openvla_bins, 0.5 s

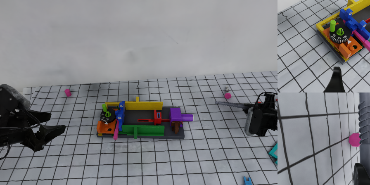R 400 56 630, -18 -24 96, 6 -97 -23, 16. L -224 80 447, 51 -2 86, 78 43 -45, 59. Camera 577, -4 -69 -72

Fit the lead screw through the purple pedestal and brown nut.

92 141 115 137 94 108 0 128 128 128 128 128 128 152
